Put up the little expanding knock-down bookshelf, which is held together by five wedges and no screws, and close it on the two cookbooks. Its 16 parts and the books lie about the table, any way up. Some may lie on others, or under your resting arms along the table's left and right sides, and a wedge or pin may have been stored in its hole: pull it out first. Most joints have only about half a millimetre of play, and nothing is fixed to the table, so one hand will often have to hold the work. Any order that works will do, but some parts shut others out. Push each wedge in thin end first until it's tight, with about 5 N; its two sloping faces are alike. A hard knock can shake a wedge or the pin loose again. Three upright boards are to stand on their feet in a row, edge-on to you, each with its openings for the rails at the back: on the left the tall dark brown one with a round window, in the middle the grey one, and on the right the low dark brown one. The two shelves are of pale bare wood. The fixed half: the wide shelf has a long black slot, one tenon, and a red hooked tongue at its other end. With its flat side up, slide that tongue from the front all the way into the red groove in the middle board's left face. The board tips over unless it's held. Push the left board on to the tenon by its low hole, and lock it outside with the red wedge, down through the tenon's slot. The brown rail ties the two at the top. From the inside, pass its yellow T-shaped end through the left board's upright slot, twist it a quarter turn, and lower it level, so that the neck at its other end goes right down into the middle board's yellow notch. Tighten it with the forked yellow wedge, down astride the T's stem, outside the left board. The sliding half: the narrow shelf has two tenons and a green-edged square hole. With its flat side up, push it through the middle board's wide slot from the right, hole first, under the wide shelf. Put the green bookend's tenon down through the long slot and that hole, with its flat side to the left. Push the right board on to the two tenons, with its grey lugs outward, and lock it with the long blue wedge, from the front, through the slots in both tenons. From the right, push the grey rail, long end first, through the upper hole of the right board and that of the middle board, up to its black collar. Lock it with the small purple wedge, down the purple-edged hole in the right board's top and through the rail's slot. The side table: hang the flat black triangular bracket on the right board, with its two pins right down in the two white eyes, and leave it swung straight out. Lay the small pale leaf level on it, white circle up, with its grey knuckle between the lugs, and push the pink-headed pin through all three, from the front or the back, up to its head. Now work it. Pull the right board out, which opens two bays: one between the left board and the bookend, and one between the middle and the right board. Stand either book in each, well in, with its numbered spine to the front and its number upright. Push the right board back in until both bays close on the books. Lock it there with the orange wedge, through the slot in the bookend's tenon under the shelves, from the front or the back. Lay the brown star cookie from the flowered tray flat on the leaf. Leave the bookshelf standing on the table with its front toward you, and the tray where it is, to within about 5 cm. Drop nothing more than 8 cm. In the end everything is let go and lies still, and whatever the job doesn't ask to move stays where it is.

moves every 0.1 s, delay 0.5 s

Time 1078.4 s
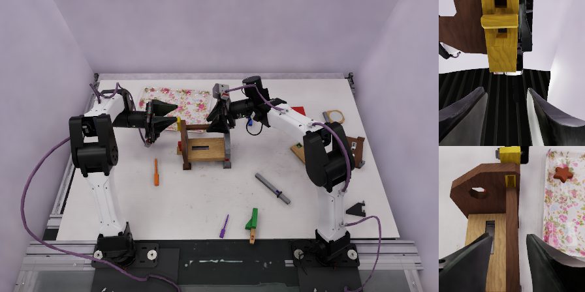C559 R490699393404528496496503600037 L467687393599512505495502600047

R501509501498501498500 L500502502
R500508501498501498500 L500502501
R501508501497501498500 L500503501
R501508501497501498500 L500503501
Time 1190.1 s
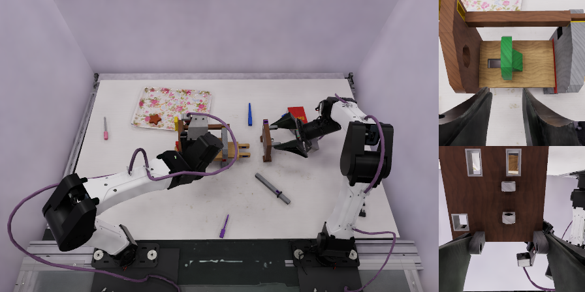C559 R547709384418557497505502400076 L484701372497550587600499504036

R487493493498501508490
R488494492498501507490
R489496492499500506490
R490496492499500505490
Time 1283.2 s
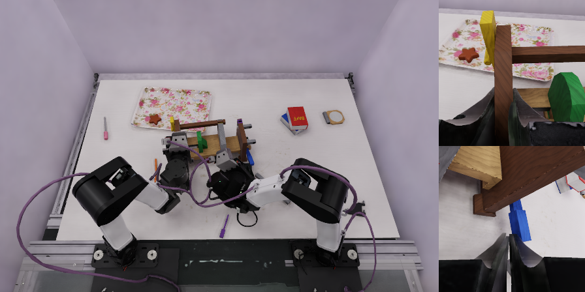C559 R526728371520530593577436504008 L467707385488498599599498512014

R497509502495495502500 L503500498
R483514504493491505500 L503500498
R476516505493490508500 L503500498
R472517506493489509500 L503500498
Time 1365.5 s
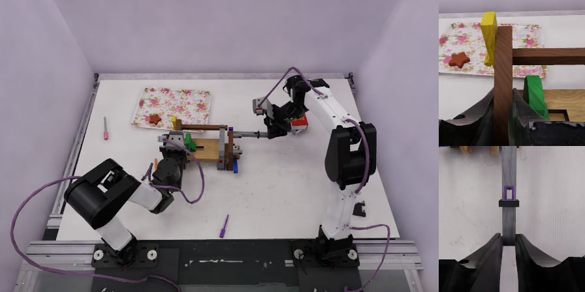C559 R543714392440580500503502600012 L467707385501499600600500499014

R486500498 L503500500
R486500498 L503500500
R486500498 L503500500
R486500498 L503500500
R489500498 L503500500500501499517
R492500499500499501490 L502500500500501500517
R495501499 L501500500500501500516
R497501499500499500490 L499502500
R499501499 L498502500
L498502500
L498503500
L498503500
L498503500
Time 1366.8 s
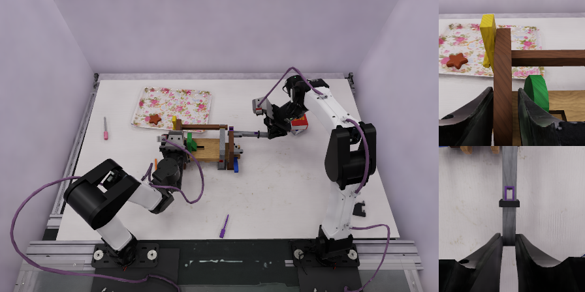C559 R543714392440580501503502600012 L468707385502498600600498498027

L498503500
L498503500
L498503500
L498503500
L498502500
L498503500
L498503500
L498503500
L498503500
L498503500
L498503500
R499500500500497500490 L498503500
R500499502500496499490 L498503500
R500499502500496499490 L498503500
R500499501501496499490 L498503500
R500500499501497499490 L498503500499500503500
R500500500502497500490 L498503500499500503500
R500500501502497500490 L498503500499500503500
R500500501502497500490 L498503500499500503500
R500500501502497500490 L498503500499500503500
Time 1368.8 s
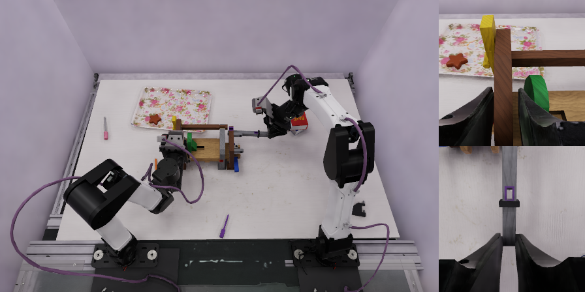C559 R543714393441580499503503600012 L468707385502498600600498498027

R500500501502497500490 L498503500499500503500
R500500501502497500490 L498503500499500503500
R500500501502497500490 L498503500499500503500
R500499501502497500490 L498503500499500503500
R500500501502497500490 L498503500499500503500
R500499501502497500490 L498503500499500503500
R500500501501496499490 L498503500499500503500
R500500502501496499490 L498503500499500503500
R500500502501496499490 L498503500499500503500
R501500501501496499490 L498503500499499503500
R501500500502496499490 L498503500499499503500
R501500500502496499490 L498503500499499503500
R500500500502497499490 L498503500499499503500
R500500500502497499490 L498503500499499503500
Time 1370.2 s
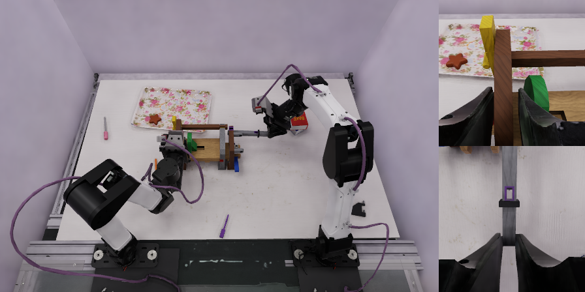C559 R543714393441581498502504600012 L468707385502498600600498498028

R501500500502497499490 L498503500499499503500
R501500500502497499490 L498503500499499503500
R501500500502497499490 L498503500499499503500
R500500500502497499490 L498503500499499503500
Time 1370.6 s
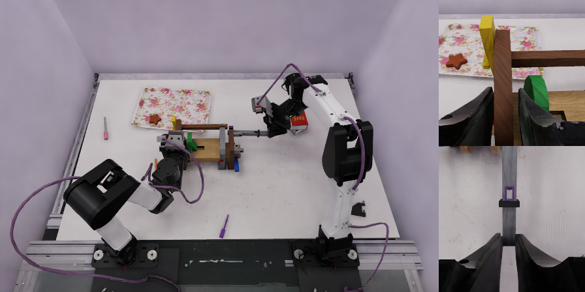C559 R543714393441581498502504600012 L468707385502498600600498498028

R500500500502497499490 L498503500499499503500
R500500500501497499490 L498503500499499503500
L498503500499499503500
L498503500499499503500
R502500498 L497503500499497503500
R505499499 L494503500499495503500
R505499499 L494503500499494503500
R504499498 L493503501499494503500
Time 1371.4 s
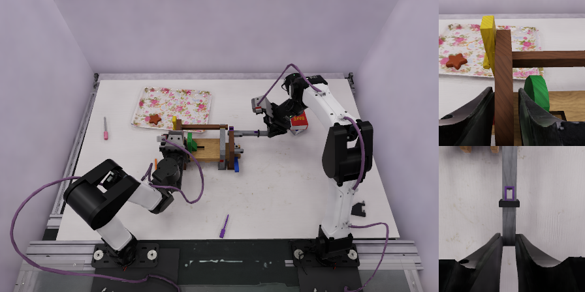C559 R543714394441581498499502600012 L468707385502498600600498497028

R504499498 L492503501499494503500
R503499498 L490503502499493503500
R503499498 L490503502499493503500
R503499498 L490503502499493503500
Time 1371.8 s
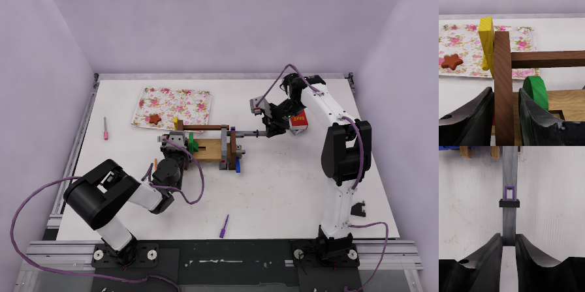C559 R542714394441581497497501600013 L470706385505497600600497495028

R503500498 L490503502499493503500
R502500498 L489503503499493503500
R501500498 L489504503499493503500
L489504502499494503500
L490505501499495504500
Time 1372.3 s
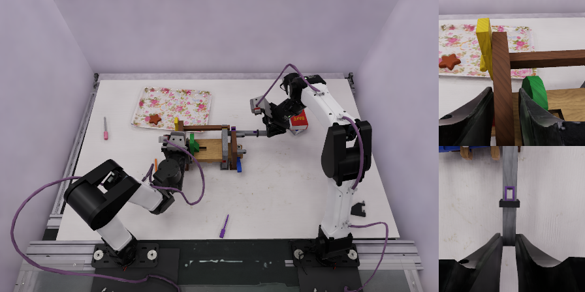C559 R543714394442581497497501600013 L470706385506497600600497494028

L491505501499496504500
L492505500499497503500
L492504500498497503500
L493505499498498503500
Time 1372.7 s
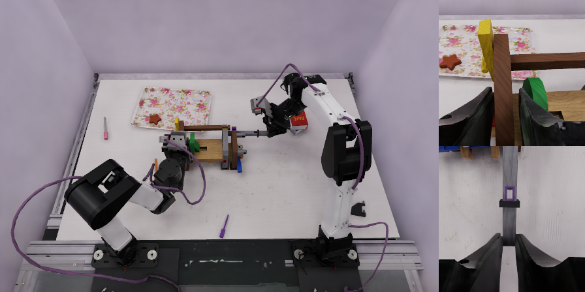C559 R543714394442581497498502600012 L470706385504497600600497496029

L493505499498498503500
L494505499498498502500
L495505499498498502500
L496504499
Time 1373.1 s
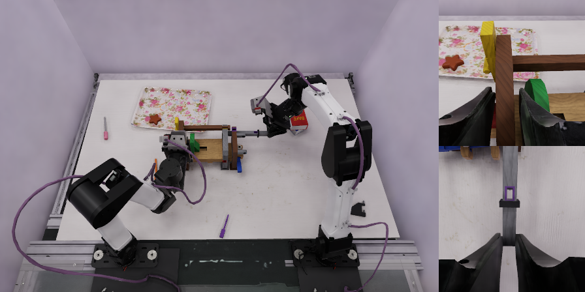C559 R543714394442581497498502600012 L470706385502497600600497498029

L496503499
L497501499
L498500499
L498499499
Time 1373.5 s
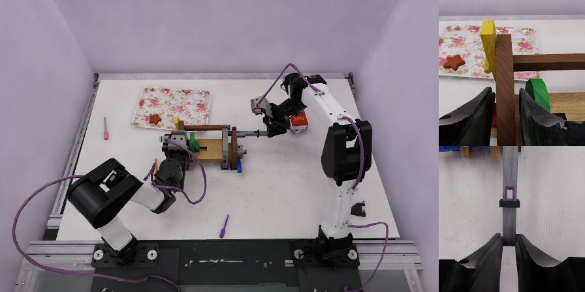C559 R543714393442581497498502600012 L469706385502497600600498498029

L498498499
L499498499
hold
hold
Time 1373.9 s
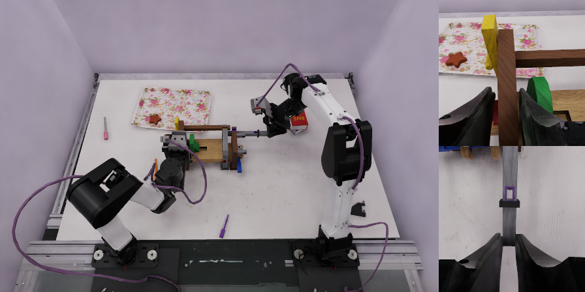C559 R543714393442581497498502600012 L469707385501499600600500499030

L499502499
L499502499
L499502499
hold
hold
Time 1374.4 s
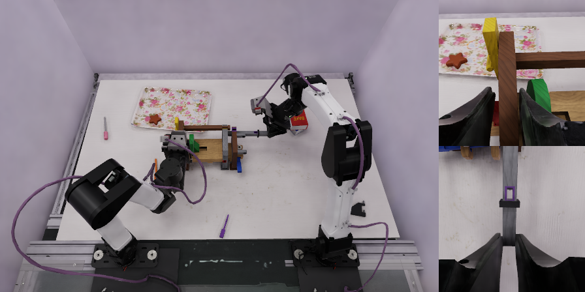C559 R543714393442581497498502600012 L469707385501498600600499499030

hold
L500500500500500500471
L500500500500500500471
L500500500500500500481
R501499502 L499499501500500500487
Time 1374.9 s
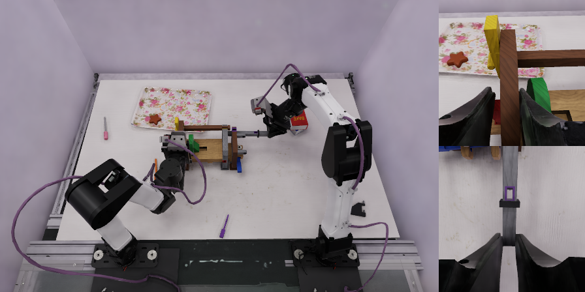C559 R543714393442581497498502600012 L469707385501499600600500499030

R501499502 L499500501500500500487
R501499502 L499500501500500500487
R501499502
R501499502
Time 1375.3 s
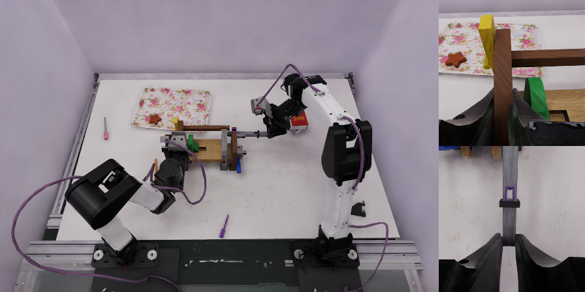C559 R543715393441581496498503600012 L469707385502499600600500498014

R501499502
R501499502
R501499502
R501499502
R500499502
R500499502
R500499502
R500499502
R500499502
R500499502
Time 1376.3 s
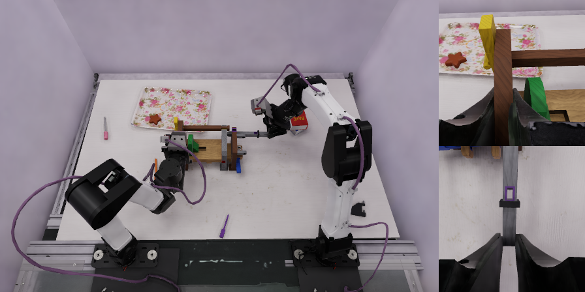C559 R543715393441581496498503600012 L469707385502499600600500498014

R500499502
R494497502502498503490
R487496501503496505490
R486496501503496505490
R485495500502497505490
R485496500502497505490
R484496500503497505490
R483497500503497505490
R482498499503497505490
R482498500502497505490
R482499500502497505490
R481498501502497505490 L502499499
R480497501502497505490 L502500499
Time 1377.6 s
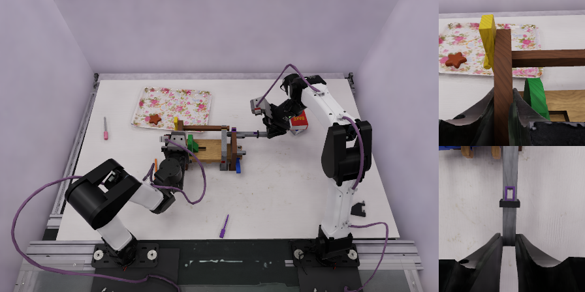C559 R543715393441581496498503600012 L469707385502499600600500498014

R479497501502497505490 L502500499
R478496501502497505490 L502500499
R478496501502497505490 L502500499
R477497500502497505490 L502500499
R477498500502497506490 L502499499
R478499500502497506490 L503500500
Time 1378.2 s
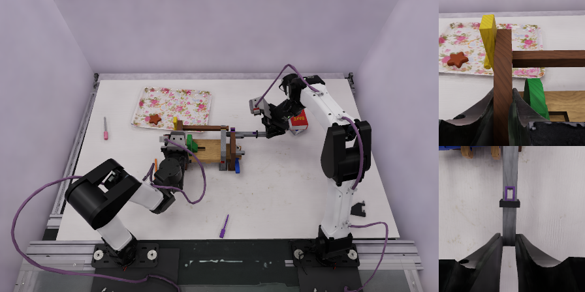C559 R542714393442581496498503600012 L468707385501499600600500499014

R481500500502498505490 L503500500
R484501501502498504490 L503500500
R487502501501499503490 L503499500
R490503500501499502490 L503500500
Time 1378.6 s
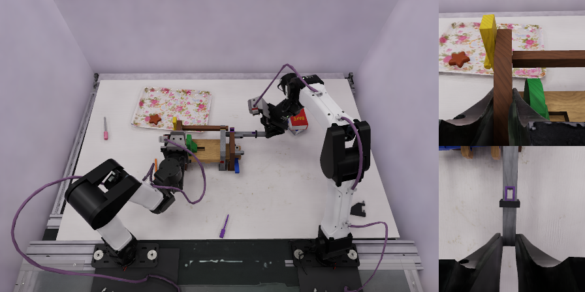C559 R541714393442582496498503600012 L468707385500499600600500500014

R490503501 L503500500
R490503501 L503500500
R490503501 L503500500
R490503501 L502500500
R490503501
R490503501
R491503499 L502499500
R491503499 L502499500
R491503499
R491503499
R491503499
R491503499
R492503499
R492504499
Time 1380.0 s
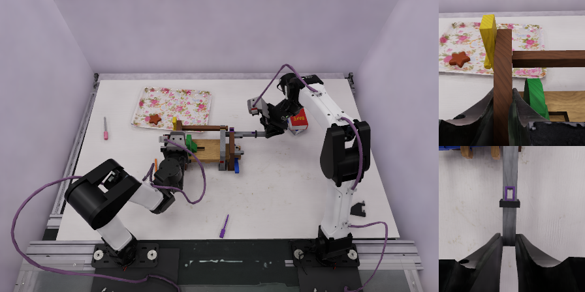C559 R541714393443582497498502600012 L468707385500499600600500500014

R492503499
R492503499
R492503499
R492503499
R498503500
R503502500501499502490
R503503501501498503490
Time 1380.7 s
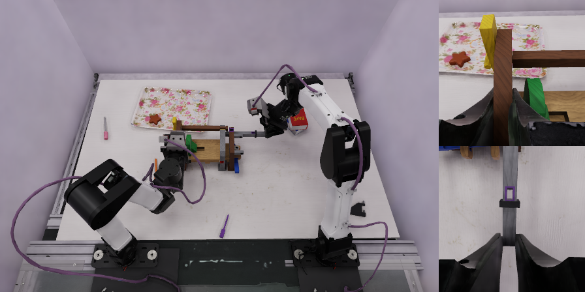C559 R541714393443582497498502600012 L468707385500499600600500500014

R504504502501497504490
R503504502501497504490
R503504502501497504490
R500504502500497505490
R498503501500497505490
R496502501500498505490
R494502500500498505490
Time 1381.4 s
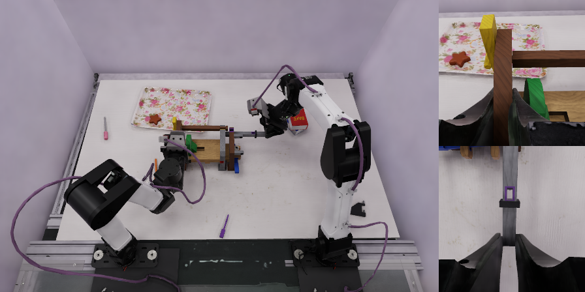C559 R541714393443582498498502600012 L468707385500499600600500500014

R491501500500498505490
R489500500500498505490
R488500499500498505490
R486500499500498504490
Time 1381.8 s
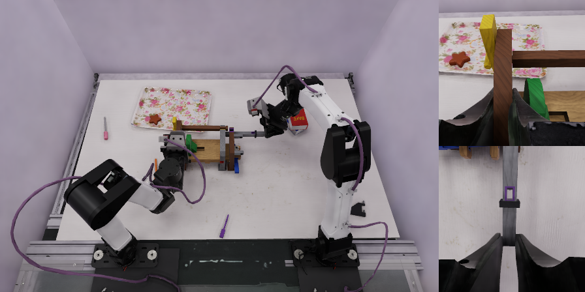C559 R541714393443582498497501600012 L468707385500499600600500500014

R483499499500499504490
R480499499500499504490
R476499499500498504490
R474500499500498504490
R474500499500498505490
R471499500500497506490
R468499500500497507490
R471500500500497506490
R475501500499498506490
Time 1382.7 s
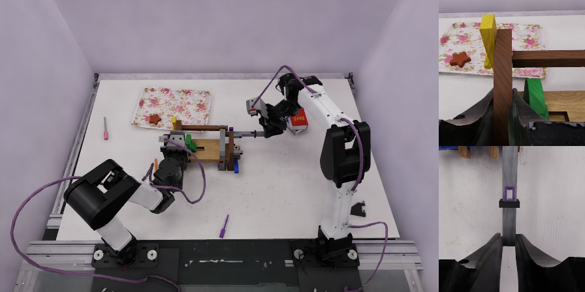C559 R540714393444583499498501600012 L467707385500499600600500500014

R476501500499498506490
R476501500499497507490
R476501500499497507490
R476501500499497507490
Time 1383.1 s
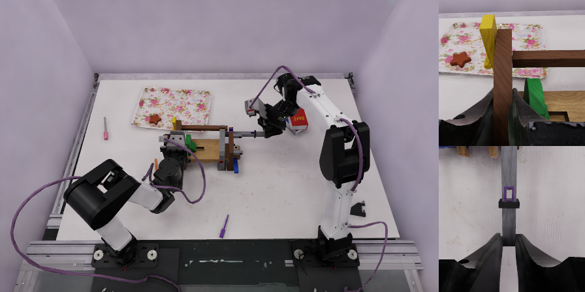C559 R540714393447585499499500600012 L467707385500499600600501500014

R476501500499497507490
R476501500499497507490
R476501500499497507490
R476501500499497507490
R476501500499497507490
R476501500499497507490
R476501500499497507490
R476501500499497507490
R476501500499497507490
R476501500499497508490
R500500500500500500490
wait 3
R499500500500500500514
R499500500500500500509
R499500500500500500508
R504500503 L498500501
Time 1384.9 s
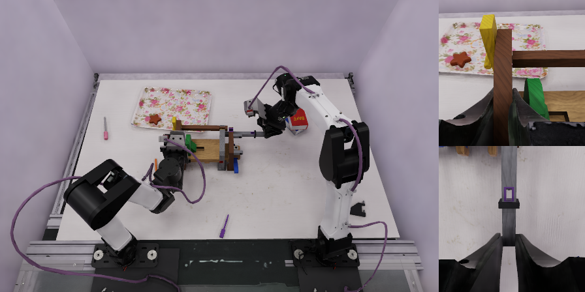C559 R540714393448585500500500600012 L467707385500499600600501500014

R511501506 L493500502501497500490
R514501507501503499500 L493500502501496500490
R512501506 L493500502501496500490
R507501503 L493500501501496500490
R502501501 L493500501500496500490
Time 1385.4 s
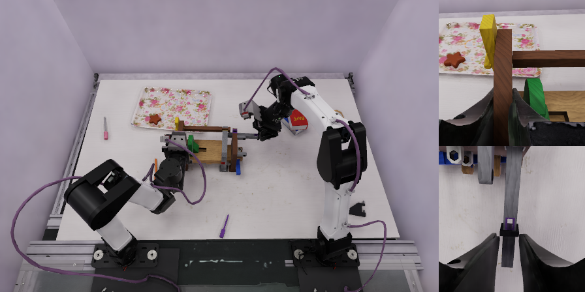C559 R536714390447585497495501600021 L470707385503499600600500497014

L493500501500496500490
L493500501500497500490
L493500501500497500490
L494500500500497500490
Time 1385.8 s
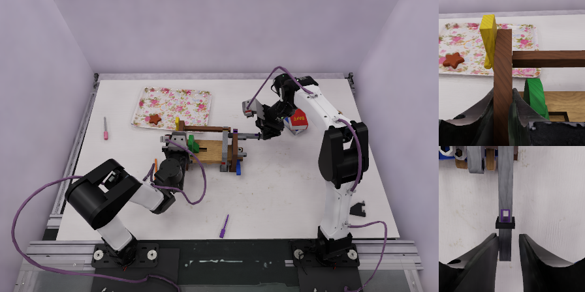C559 R539714392447585499499501600021 L470707385503499600600500497014

L495500500
L495500500
L496500500
L496500500
L496500500
L496500500
L496500500
L497500500
L497500500
L497500500
L497500500
L497500500
L498500500
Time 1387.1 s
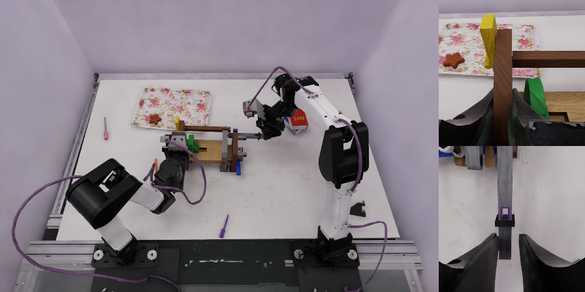C559 R540715392448585499499500600021 L469707385502498600600499498014

L498500500
L498500500
L498500500
L498500500
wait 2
R498498501501500508500
R497496501502500516500
R499496498501501519500
R502492498501502519500
R502488500502502517500
R497488499502500514500
R497490498501500513500
R498491497500501513500
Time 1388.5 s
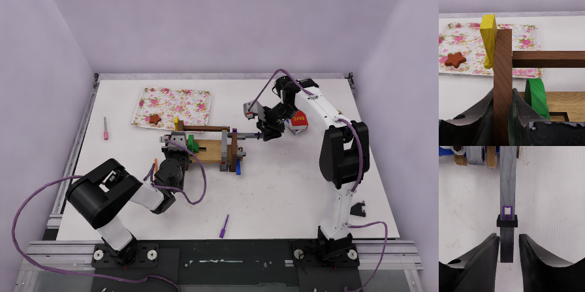C559 R540717392445583498498501600021 L469707385502498600600499498014

R501493495499502513500
R502492496499502513500
R500490498500501511500
R497489499501500509500
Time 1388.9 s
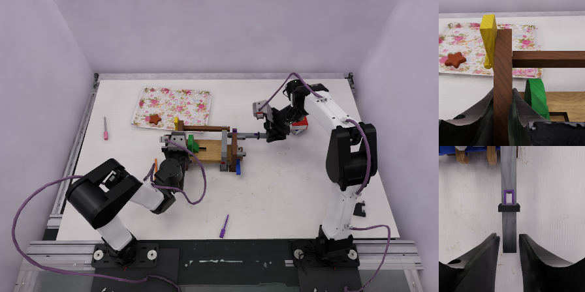C559 R542717391436577501501500600021 L469707385502498600600499498014

R495489499500500508500
R495490498500500507500
R495490498500500507500
R496491498500500506500
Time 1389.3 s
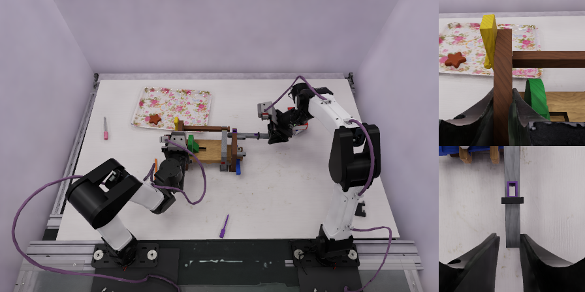C559 R544718390432573501503501600021 L469707385502498600600499498014

R496492498500500505500
R498494499499500504500
R498497499
R500500499
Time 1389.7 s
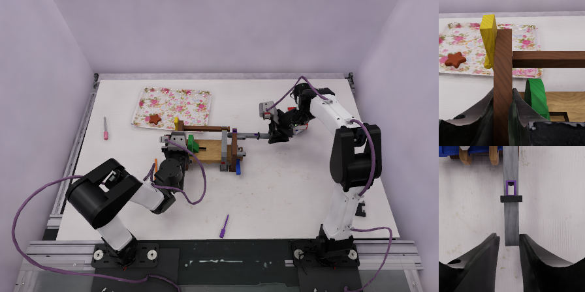C559 R544717390430571502503500600021 L469707385502498600600499498014

hold
hold
hold
R500501500500500499495
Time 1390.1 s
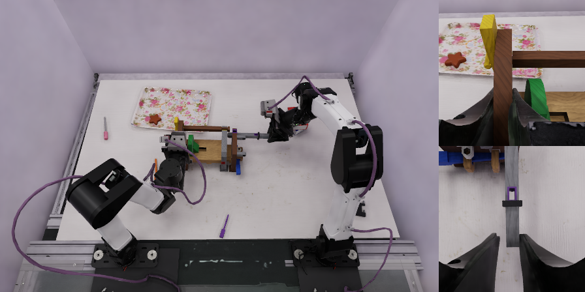C559 R543715390426568502503500600021 L469707385502498600600499498014

R500501500500500499495
R500501500500500499495
R500501500500500499495
R501501500500500499495
R501501500500500499495
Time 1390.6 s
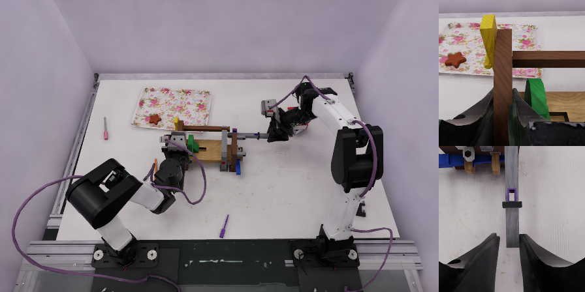C559 R543715390426567502503500600021 L469707385502498600600499498014

R501501500500500499495
R501501500500500499495
R501501500500500499495
R500501500500500499508
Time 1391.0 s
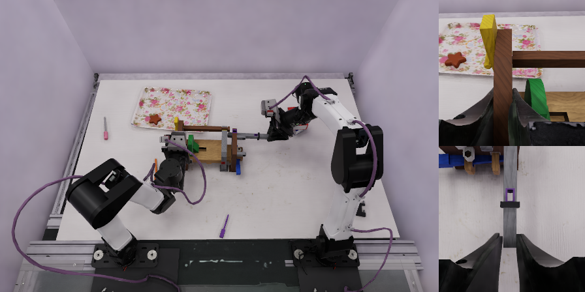C559 R543715390426567502503500600014 L469707385502498600600499498014

hold
hold
hold
R500499500499500498500
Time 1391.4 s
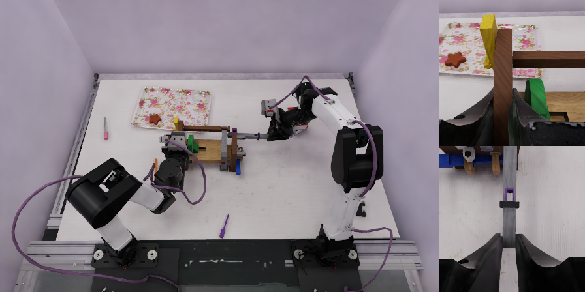C559 R543715390426567502503500600013 L469707385502498600600499498014

R499498500
R499497500498500497500
R499497500498500497500
R497498501
R494499500
R492500500
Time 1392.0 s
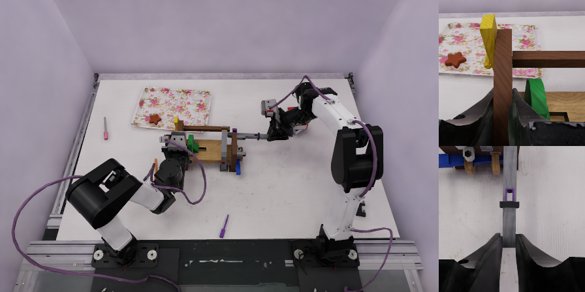C559 R543715390426567502503500600013 L469707385502498600600499498014

R491501500
R490501500
R489501500
R487501501
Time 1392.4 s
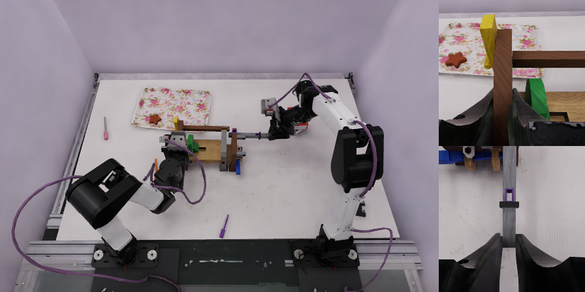C559 R544713391428569502503500600013 L469707385501498600600499499014

R485501501
R487500501
R487501501
R487501501
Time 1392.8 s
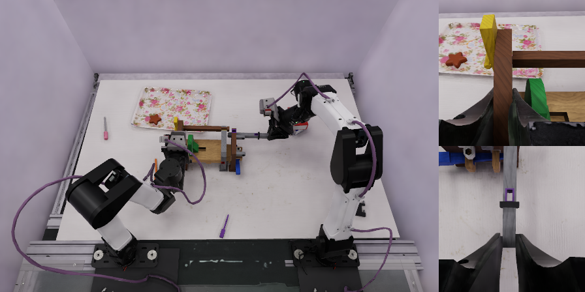C559 R543713390428570502503500600013 L469707385501498600600499499014

R488501502
R490501501
R493501501
R495502501
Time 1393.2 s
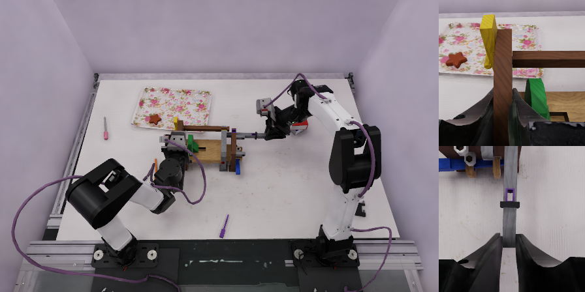C559 R540713390429570502502500600013 L469707385501498600600499499014

R495502501
R495502501
R495502501
R495502501
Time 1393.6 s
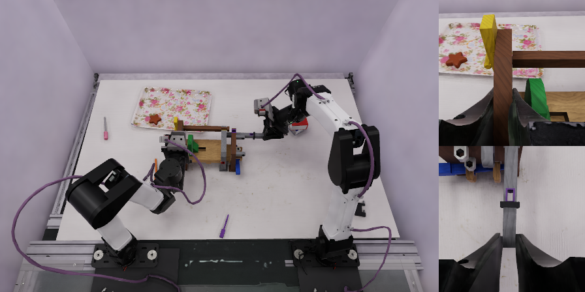C559 R539713390429570502502500600013 L469707385501498600600499499014

R495502501
R496501500
R497501500
R498500500
R498500500
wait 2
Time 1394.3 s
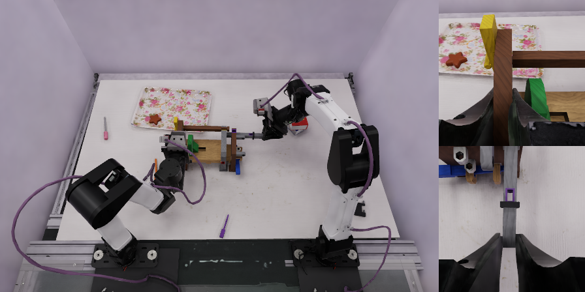C559 R538714390429570501503502600013 L469707385501498600600499499014

hold
hold
hold
hold
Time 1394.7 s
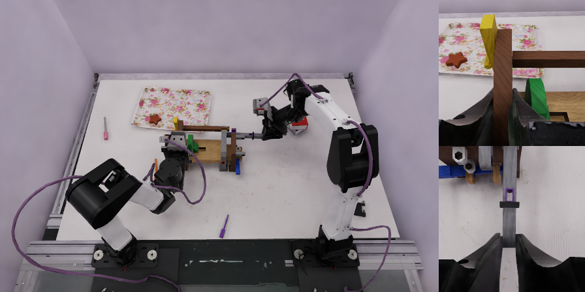C559 R538714390429570501503502600013 L469707385501498600600499499014

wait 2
R493499500501499500500
R488498501500498499500
R484498501
R483499500
R483500497 L503500500
R481500496 L505500500
R477500496 L506500500
R474499496 L506500500
R471499495 L506500500500503500490
R468499495500497503500 L506500501500503499490
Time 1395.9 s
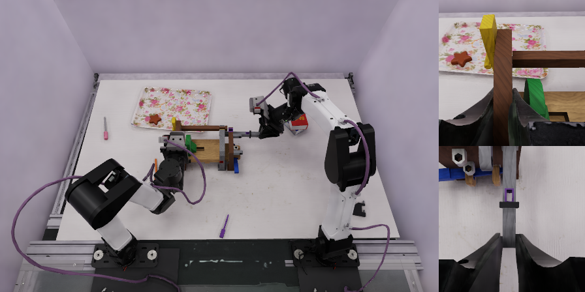C559 R535713392429571501502501600013 L467707385498498600600500502014

R465499494499497504500 L506500501500503499490
R463499493499496505500 L507500500500504499490
R464498492499495506500 L508500500500504499490
R463498492499494507500 L509500500500504499490
